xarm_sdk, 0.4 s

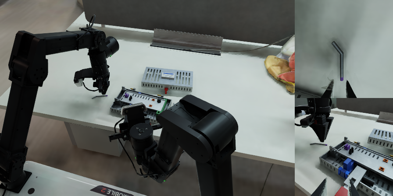R 279 29 78, 82 55 -17, 56 -83 0, 25. L 415 198 32, -1 0 -100, 92 40 -1, 15. Camera -213 -181 690, 68 21 -70, 30 -95 0
right.set_servo_cartesian([279.3, 29.0, 78.2, 179.5, -80.0, 34.4])
right.set_gripper_position(245)
left.set_servo_cartesian([415.4, 197.6, 32.3, -179.4, -0.2, 113.3])
left.set_gripper_position(143)

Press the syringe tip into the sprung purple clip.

right.set_servo_cartesian([279.3, 29.0, 78.1, 179.5, -79.9, 34.4])
right.set_gripper_position(249)
left.set_servo_cartesian([417.3, 196.8, 17.5, -179.7, 0.1, 113.6])
left.set_gripper_position(138)
